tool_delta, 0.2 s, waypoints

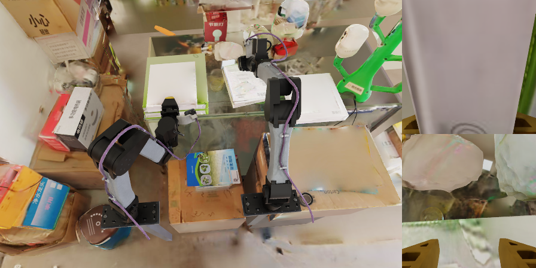R 197 810 823, -11 63 77, 98 -5 18, 43. L -135 752 552, -3 3 100, -1 100 -3, 31. Camera 896, -2 88 47, 100 2 0

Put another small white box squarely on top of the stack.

R509491554503495505501 L499500500500500500469
